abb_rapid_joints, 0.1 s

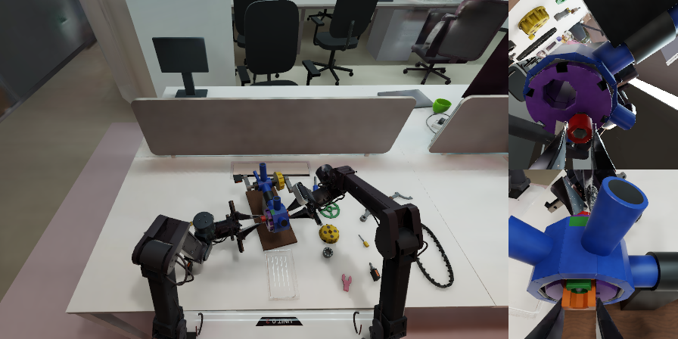R joints 17 115 95 -66 -58 -89, 345 -58 150, -21 83 -51, 97 25 1, 25. L joints -16 105 30 78 58 -144, 318 48 156, 27 -96 0, 78 22 59, 19. Camera -120 72 890, 67 0 -74, -1 -100 0
T_ROB_R: MoveAbsJ [16.6,115.3,95.2,-66.2,-58.1,-88.9], vmax, fine, tool0;
T_ROB_R: g_MoveTo 25.4;
T_ROB_L: MoveAbsJ [-16.1,104.8,30.4,78.1,57.9,-143.8], vmax, fine, tool0;
T_ROB_L: g_MoveTo 18.7;

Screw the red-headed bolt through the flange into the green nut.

T_ROB_R: g_MoveTo 0.0;
T_ROB_L: MoveAbsJ [-16.2,104.7,30.7,77.6,58.0,-112.9], vmax, fine, tool0;
T_ROB_L: g_MoveTo 0.0;
